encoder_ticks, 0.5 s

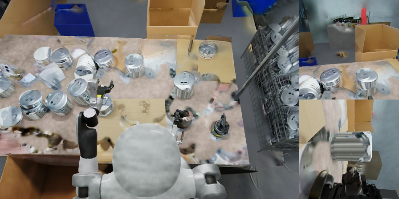R joints -17 13 -32 -99 -71 49 -17, 415 -190 104, 96 -28 -11, 9 -5 99, 31. L joints -12 15 1 -115 -16 52 -3, 563 223 312, 94 -16 -29, -17 -98 -1, 69. Camera -34 -21 1328, 42 0 -91, -5 -100 -2
1855,2199,1687,927,1245,2611,1857,31,1909,2216,2061,735,1860,2642,2012,69

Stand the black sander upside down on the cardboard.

1809,2162,1755,825,1478,2393,1806,0,1909,2216,2061,735,1860,2642,2012,69
